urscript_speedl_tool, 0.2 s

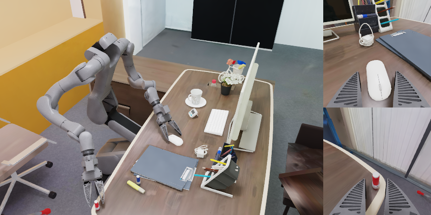R -328 1199 908, 24 57 -78, -96 0 -29, 54. L 82 1211 1430, 47 59 -66, -82 0 -58, 94. Camera 1240, 0 56 83, 100 0 0

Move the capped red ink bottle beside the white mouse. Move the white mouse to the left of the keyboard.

speedl(in_tool([-0.006, 0.002, 0.021, 0.00, 0.00, 0.00]), a=5) # right
rq_move(139) # right
speedl(in_tool([-0.008, -0.002, 0.022, 0.00, 0.00, 0.00]), a=5) # left
rq_move(53) # left
